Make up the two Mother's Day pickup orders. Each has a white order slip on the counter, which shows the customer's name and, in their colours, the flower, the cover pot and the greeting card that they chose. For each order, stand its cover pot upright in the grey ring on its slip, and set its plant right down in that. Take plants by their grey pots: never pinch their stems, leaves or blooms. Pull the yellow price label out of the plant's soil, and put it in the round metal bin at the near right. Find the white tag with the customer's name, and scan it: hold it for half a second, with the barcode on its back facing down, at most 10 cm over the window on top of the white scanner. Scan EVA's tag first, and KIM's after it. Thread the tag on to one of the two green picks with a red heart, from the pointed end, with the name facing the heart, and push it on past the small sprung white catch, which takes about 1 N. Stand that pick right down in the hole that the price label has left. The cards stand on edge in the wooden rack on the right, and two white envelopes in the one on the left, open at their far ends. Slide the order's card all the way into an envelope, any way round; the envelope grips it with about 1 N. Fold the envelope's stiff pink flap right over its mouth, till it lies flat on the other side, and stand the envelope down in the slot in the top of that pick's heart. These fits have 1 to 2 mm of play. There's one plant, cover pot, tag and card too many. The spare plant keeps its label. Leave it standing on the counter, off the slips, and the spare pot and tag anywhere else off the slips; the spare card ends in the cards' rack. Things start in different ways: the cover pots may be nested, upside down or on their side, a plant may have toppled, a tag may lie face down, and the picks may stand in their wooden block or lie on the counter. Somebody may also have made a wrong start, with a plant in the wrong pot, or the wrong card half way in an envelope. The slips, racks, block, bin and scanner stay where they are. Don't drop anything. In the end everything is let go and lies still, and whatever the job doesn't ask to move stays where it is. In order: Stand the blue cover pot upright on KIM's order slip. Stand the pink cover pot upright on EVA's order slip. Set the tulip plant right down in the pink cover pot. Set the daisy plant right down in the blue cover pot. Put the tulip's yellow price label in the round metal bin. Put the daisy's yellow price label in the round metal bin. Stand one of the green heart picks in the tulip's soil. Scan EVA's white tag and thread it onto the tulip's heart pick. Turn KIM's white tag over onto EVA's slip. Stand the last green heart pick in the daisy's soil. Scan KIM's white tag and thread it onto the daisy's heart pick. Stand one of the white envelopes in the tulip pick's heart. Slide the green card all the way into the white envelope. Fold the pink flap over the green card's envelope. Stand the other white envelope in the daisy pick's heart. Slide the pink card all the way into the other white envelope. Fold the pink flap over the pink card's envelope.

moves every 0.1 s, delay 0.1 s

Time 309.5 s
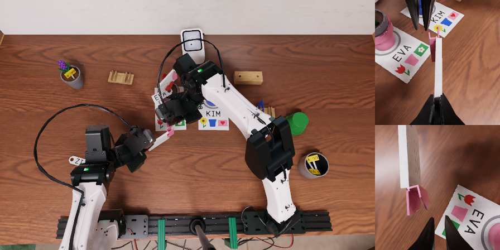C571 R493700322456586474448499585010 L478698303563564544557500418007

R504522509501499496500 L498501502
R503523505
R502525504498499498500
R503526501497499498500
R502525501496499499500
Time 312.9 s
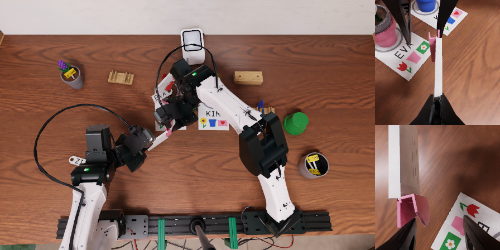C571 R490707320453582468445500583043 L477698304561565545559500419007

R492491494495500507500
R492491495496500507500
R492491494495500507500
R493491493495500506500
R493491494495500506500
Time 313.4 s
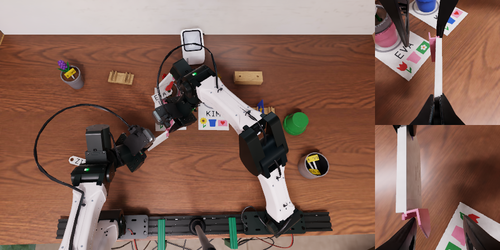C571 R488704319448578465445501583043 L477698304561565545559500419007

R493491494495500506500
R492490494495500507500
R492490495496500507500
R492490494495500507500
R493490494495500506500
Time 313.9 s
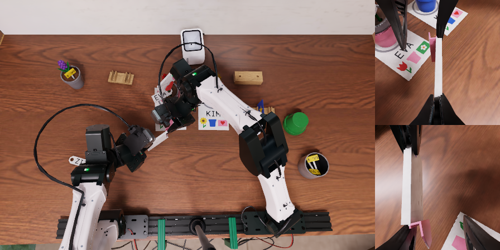C571 R486702317443573462445501583043 L477698304561565545559500419007

R493490494495500506500
R494491494496500505500
R494492495497500505500
R495493495497500504500
R495493495497500504500
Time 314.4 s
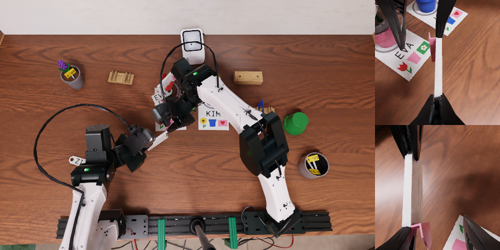C571 R485701317441571461445501584043 L477698304561565545559501419006

R495493495497500504500
R495493495497500504500
R496494496497500504500
R496494496498500503500
R496495496498500503500
R496495496
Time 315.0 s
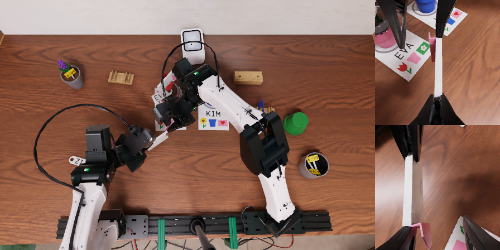C571 R486701317440569460446501584043 L477698304561565545559501419007

R496495496
R496495497
R496495497
R508499505501500499500
R520503514503501498500
R527506520505502497500
R532508524506502496500
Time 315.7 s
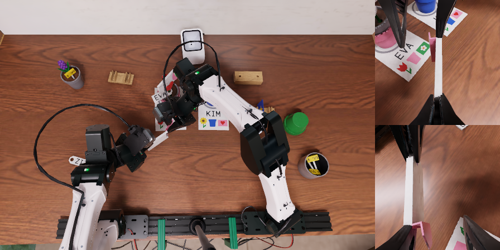C571 R486700317438567459446501584043 L477698304562565545559501419007

R536511527508502493500
R532512524509502492500
R524512518508500492500
R519512513508500492500
R518512512507500492460
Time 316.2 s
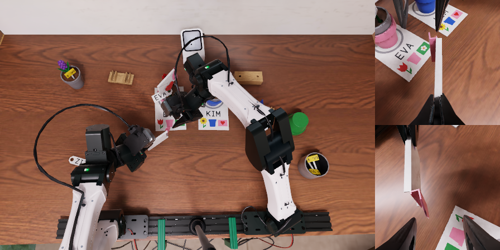C571 R491700321435566461448500586043 L477698304561565545559501419007

R519512512507500491460
R519512511506500491482
R517512511506500492500
R513510508505500493500
R509508505504500494500
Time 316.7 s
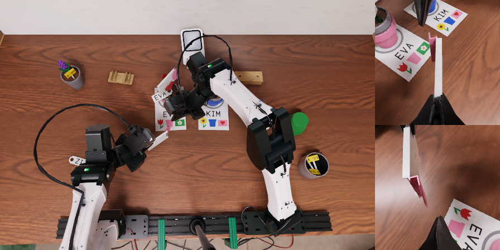C571 R494701323437569463448498586000 L477698304561565545559501419007

R501506499502499495500
R495504495501499496500
R490502492
R488501491
R487500489498499498500
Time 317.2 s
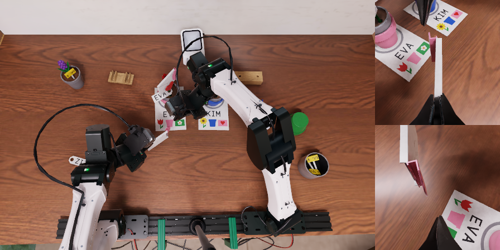C571 R495703324441573465448498585000 L477698304561565545559501419007

R487499489
R487498491
R486498491
R488498492
R490498494
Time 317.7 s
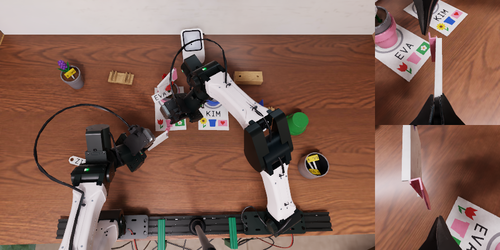C571 R492703321442573464446500584000 L477698304561565545559501419007

R493498495
R494498496
R494498496
R494498496
R495498496
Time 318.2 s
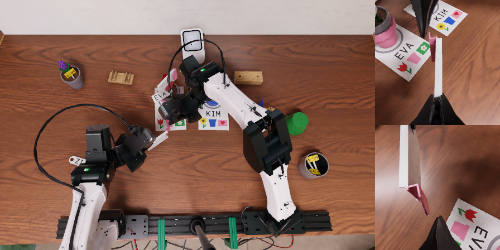C571 R491704321443573464447500585000 L477698304561565545559501419007

R497497497
R498497499
R499497500
R499496500
R499496500
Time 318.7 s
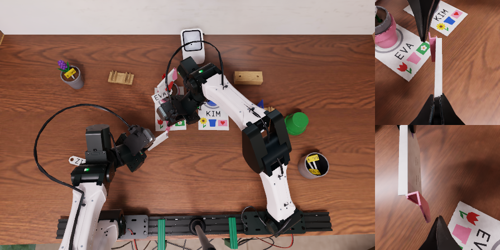C571 R490704320443573463447501585000 L477698304561565545559501419007

R499497500
hold
hold
hold
R500500500499499500540
R500500500499499500540
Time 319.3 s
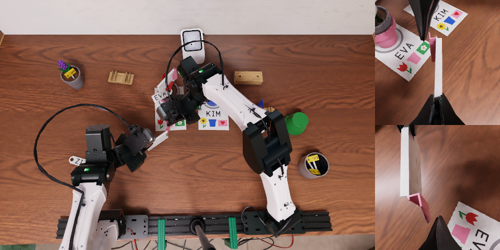C571 R490703320443573464447501585009 L477698304561565545559500419007

R499499501500499501540
R499499501500500501523
R499500501500500501513
hold
hold
